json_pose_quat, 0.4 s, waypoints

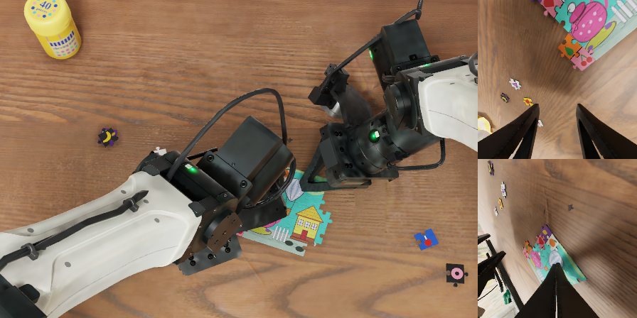R 338 -22 18, -14 67 -73, 29 -68 -67, 0. L 274 112 47, 32 19 -93, -85 -37 -37, 44. Camera 5 1 850, 39 7 -92, 6 -100 -5
{"right": {"position": [0.338, -0.022, 0.018], "rotation": [0.366, -0.916, -0.162, 0.012], "gripper": 0.000}, "left": {"position": [0.274, 0.112, 0.047], "rotation": [0.168, -0.823, 0.536, -0.083], "gripper": 0.044}}

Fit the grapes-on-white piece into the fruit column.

{"right": {"position": [0.332, -0.018, 0.030], "rotation": [0.454, -0.885, -0.101, 0.037]}, "left": {"position": [0.376, 0.165, 0.044], "rotation": [0.017, -0.793, 0.609, -0.023]}}
